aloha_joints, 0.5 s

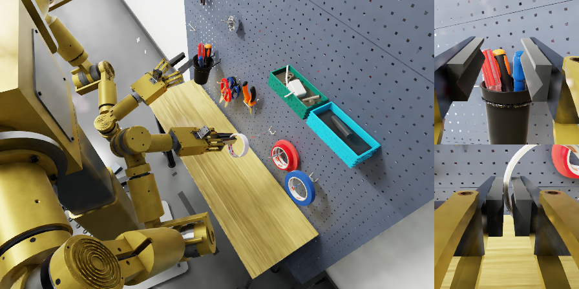R joints -67 97 30 -108 -39 99 54, 450 -59 230, 86 11 -50, 13 -99 0, 6. L joints 70 93 0 -75 73 124 -86, 411 272 332, 92 37 16, 39 -90 -17, 32. Camera 198 -560 984, 22 54 -82, 93 -38 0
[1.221, 1.618, 0.003, -1.304, 1.282, 2.162, -1.509, 0.36, -1.165, 1.690, 0.519, -1.884, -0.677, 1.728, 0.947, 0.07]

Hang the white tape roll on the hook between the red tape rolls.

[1.221, 1.618, 0.003, -1.304, 1.282, 2.162, -1.509, 0.37, -1.227, 1.639, 0.332, -1.641, -1.012, 1.501, 1.287, 0.00]
